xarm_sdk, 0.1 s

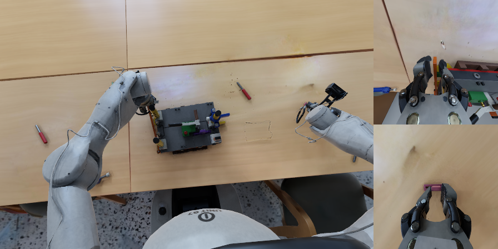R 447 -590 33, 42 -46 -78, -74 -67 0, 23. L 518 186 49, 2 1 -100, 19 -98 -1, 17. Camera 238 32 909, 20 -2 -98, -9 -100 0
right.set_servo_cartesian([447.4, -589.8, 33.2, 179.8, -38.7, -47.5])
right.set_gripper_position(161)
left.set_servo_cartesian([518.0, 185.7, 49.0, -179.6, -1.2, 10.9])
left.set_gripper_position(121)

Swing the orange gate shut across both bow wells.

right.set_servo_cartesian([447.4, -589.9, 33.2, 179.9, -38.7, -47.6])
right.set_gripper_position(0)
left.set_servo_cartesian([518.9, 178.8, 49.0, -179.6, -1.2, 8.8])
left.set_gripper_position(112)
